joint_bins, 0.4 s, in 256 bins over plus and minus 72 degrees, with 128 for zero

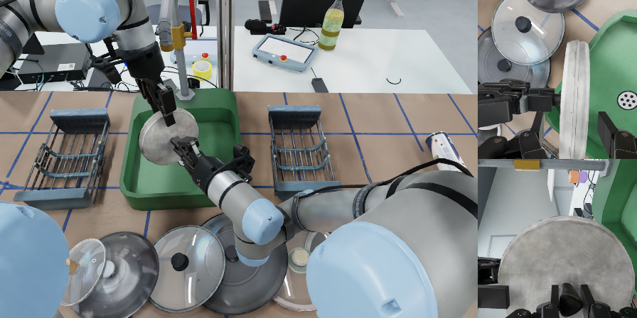R joints 121 -66 123 -229 -83 89, 482 114 292, 77 62 -16, -13 -10 -99, 23. L joints -95 -102 -73 -105 80 -133, 519 142 350, -20 -16 -97, 76 60 -26, 53. Camera -11 -5 869, 62 -4 -79, -2 -100 3

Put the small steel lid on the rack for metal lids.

114 113 134 158 141 120 0 140 145 109 134 128 160 189
